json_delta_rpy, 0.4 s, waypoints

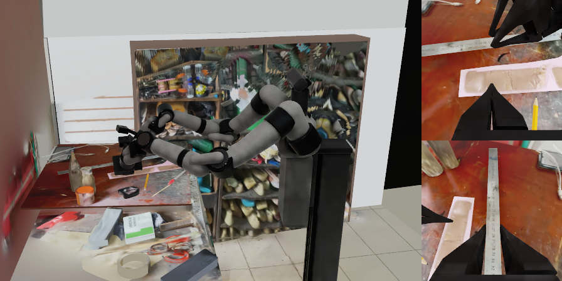R 685 -158 30, 63 31 -71, 44 -90 0, 26. L 661 -60 15, 22 -65 -73, -95 -31 -1, 0. Base. Camera 326 1570 740, 1 -94 -34, -100 -1 0

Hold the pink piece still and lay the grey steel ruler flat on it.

{"right": {"position": {"x": -80.9, "y": -22.5, "z": 6.8}, "rotation": {"roll": 0.2, "pitch": -0.1, "yaw": 1.0}, "grip": 0.00}, "left": {"position": {"x": -2.7, "y": 3.2, "z": -10.9}, "rotation": {"roll": 0.8, "pitch": 1.4, "yaw": 0.7}}, "base": {"forward": -0.1, "left": -0.1, "turn_left": 0.0}}
